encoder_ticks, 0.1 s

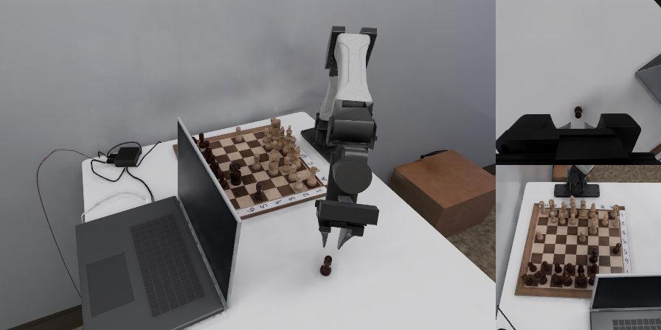R joints 57 116 95 -41 0 0, 250 388 84, 26 39 -88, 84 -54 1, 27. Camera 584 732 644, -31 -72 -62, -92 39 0
2699,3371,3125,1586,2049,2045,27

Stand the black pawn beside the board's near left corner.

2698,3381,3123,1603,2050,2047,43
